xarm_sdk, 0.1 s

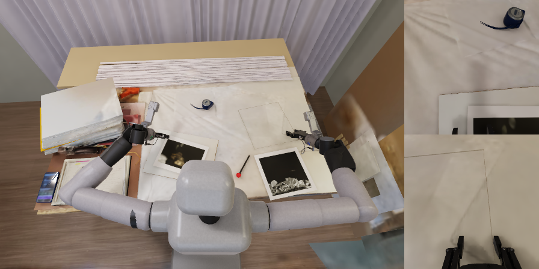R 513 -480 18, 69 24 -68, 23 -97 -11, 47. L 448 241 78, 45 -24 -86, -28 -95 12, 47. Camera -149 19 1083, 52 1 -86, 1 -100 -1
right.set_servo_cartesian([512.8, -479.7, 17.8, -170.5, -46.3, 6.3])
right.set_gripper_position(565)
left.set_servo_cartesian([448.2, 240.7, 78.4, 172.2, -29.8, -12.3])
left.set_gripper_position(566)

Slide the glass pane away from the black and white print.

right.set_servo_cartesian([498.3, -455.9, 15.1, -170.3, -45.4, 3.6])
right.set_gripper_position(566)
left.set_servo_cartesian([448.1, 240.7, 78.2, 172.1, -29.7, -12.4])
